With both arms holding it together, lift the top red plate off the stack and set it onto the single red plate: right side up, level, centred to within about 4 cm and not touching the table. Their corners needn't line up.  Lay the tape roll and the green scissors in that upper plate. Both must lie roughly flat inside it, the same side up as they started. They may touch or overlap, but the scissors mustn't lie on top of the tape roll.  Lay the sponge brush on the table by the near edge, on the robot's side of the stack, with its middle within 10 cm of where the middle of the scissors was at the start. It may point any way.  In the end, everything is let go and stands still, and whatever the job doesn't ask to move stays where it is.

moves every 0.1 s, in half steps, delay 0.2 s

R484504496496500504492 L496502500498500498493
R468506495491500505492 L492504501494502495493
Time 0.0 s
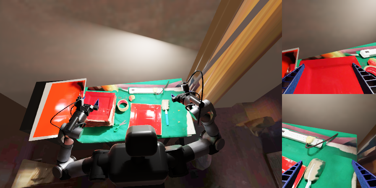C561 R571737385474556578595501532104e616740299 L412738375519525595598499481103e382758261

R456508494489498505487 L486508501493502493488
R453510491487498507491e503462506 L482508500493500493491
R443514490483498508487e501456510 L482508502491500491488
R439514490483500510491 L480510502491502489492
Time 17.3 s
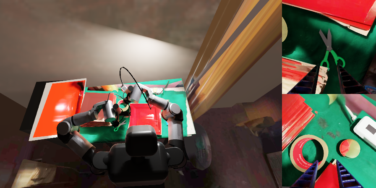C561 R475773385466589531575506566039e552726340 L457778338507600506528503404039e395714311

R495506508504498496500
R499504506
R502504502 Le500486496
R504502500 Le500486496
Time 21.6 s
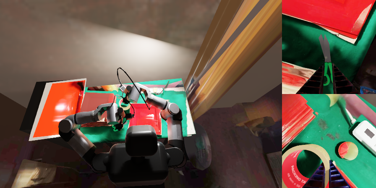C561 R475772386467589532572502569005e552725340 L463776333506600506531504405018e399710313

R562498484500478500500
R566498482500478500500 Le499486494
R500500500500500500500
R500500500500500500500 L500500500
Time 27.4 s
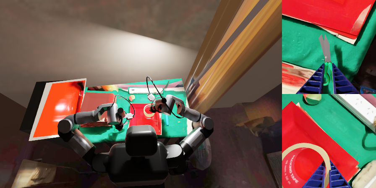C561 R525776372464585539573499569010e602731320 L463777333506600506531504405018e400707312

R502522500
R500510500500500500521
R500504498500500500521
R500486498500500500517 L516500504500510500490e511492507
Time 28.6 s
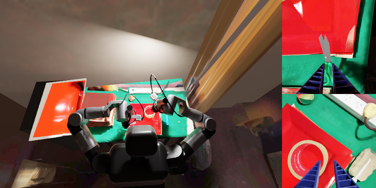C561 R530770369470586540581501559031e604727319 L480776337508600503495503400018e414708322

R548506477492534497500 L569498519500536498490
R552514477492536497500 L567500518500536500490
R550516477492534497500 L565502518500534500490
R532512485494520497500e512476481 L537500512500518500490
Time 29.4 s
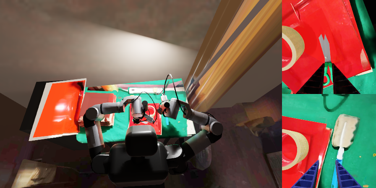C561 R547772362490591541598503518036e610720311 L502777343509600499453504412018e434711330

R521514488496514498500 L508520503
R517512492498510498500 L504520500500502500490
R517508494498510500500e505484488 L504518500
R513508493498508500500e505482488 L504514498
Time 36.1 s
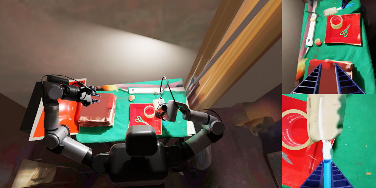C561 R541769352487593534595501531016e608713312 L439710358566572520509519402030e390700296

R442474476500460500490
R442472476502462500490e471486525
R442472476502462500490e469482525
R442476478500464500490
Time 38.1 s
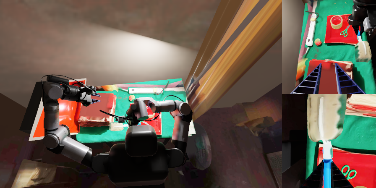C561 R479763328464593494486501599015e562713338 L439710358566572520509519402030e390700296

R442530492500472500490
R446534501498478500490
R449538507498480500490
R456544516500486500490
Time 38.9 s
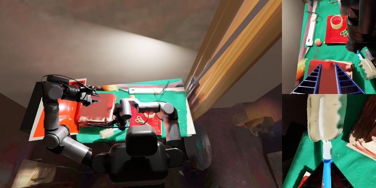C561 R458778329467593482454501589015e542722339 L439710358566572520509519402030e390700296

R493540505498498500490
R498530502
R500522500
R500510498500500500520
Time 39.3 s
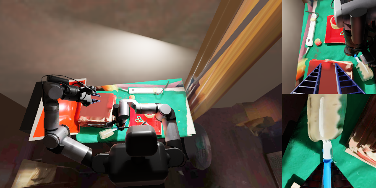C561 R456786330468593481453502588015e539726338 L439710358566572520509519402030e390700296

R500504498500500500520
R500484500500500500515
R500468500
R500446502
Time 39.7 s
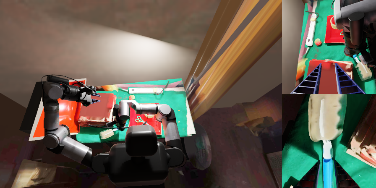C561 R456788330468593481453502588032e539727338 L439710358566572520509519402030e390700296

R500438504
R500434504
R500436502
R500448502
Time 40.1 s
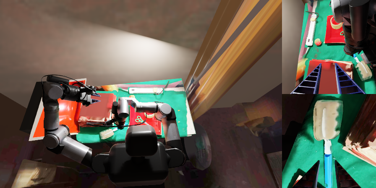C561 R456777331468593481453502588033e538722338 L439710358566572520509519402030e390700296

R500460502
R500480500
R500492500
Re504492500
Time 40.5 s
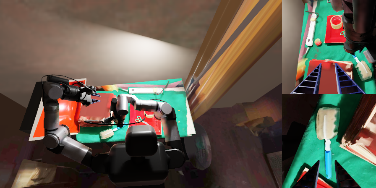C561 R456768331468593481453502588033e537716337 L439710358566572520509519402030e390700296

hold
hold
hold
hold
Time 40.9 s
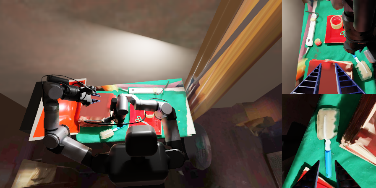C561 R456767331468593481453502588033e538715337 L439710358566572520509519402030e390700296

hold
hold
hold
hold
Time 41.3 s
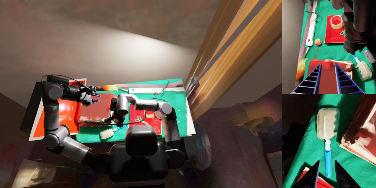C561 R456768331468593481453502588033e538715337 L439710358566572520509519402030e390700296

hold
hold
hold
hold
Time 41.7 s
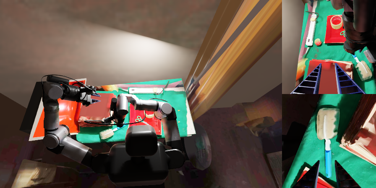C561 R456768331468593481453502588033e538715337 L439710358566572520509519402030e390700296

hold
hold
hold
hold
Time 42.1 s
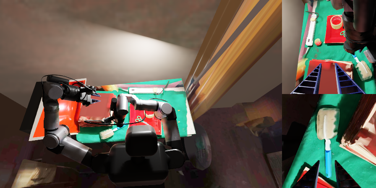C561 R456768331468593481453502588033e538715337 L439710358566572520509519402030e390700296

done
